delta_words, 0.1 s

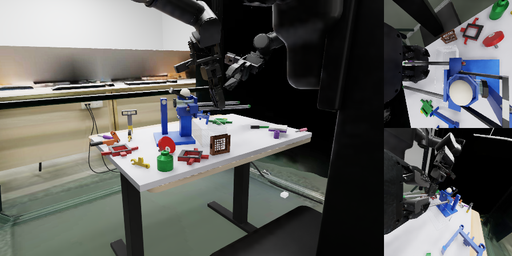R 152 90 1100, -64 31 -70, -7 89 46, 35. L 106 173 954, 27 96 2, -22 4 97, 12. Camera 313, 0 26 96, 100 0 0

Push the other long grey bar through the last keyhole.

R right 0 tipaway 0 open 1 L left 1 up 1 near 2 tipaway 9 tipleft 2 close 12
